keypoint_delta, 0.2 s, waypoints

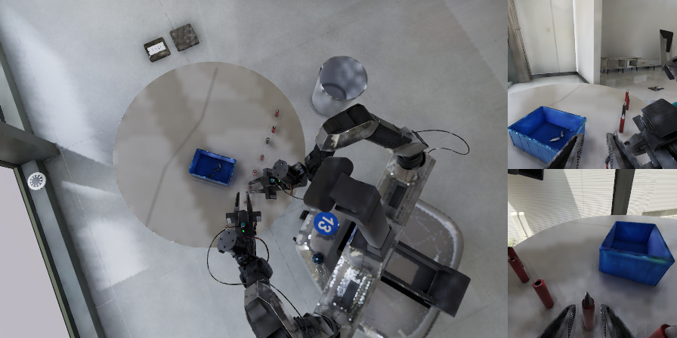R -2 1041 134, -82 57 -8, -9 1 100, 25. L -32 941 94, -5 35 94, 100 -1 5, 23. Camera 1508, 0 98 19, 100 0 0

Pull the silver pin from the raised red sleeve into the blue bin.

R492515499503504497501503505 L496504503501497500510497502
